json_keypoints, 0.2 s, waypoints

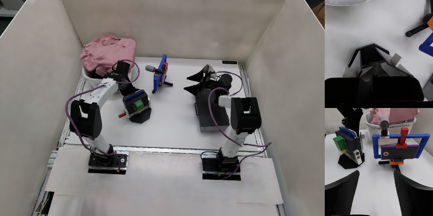R 402 -110 208, 24 97 6, 97 -24 -2, 70. L 372 211 132, 48 -5 -88, 43 -86 28, 0. Camera -200 26 988, 49 0 -87, 4 -100 2
{"right": {"points": [373.0, -226.5, 200.6, 358.7, -99.4, 208.4, 445.9, -121.4, 206.9]}, "left": {"points": [314.7, 217.4, 237.1, 376.1, 202.5, 134.6, 367.6, 219.7, 129.0]}}

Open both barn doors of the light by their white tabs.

{"right": {"points": [373.0, -226.4, 200.4, 358.4, -99.3, 208.2, 445.9, -121.2, 206.5]}, "left": {"points": [349.5, 195.8, 251.5, 420.5, 178.1, 155.9, 412.5, 195.0, 148.9]}}
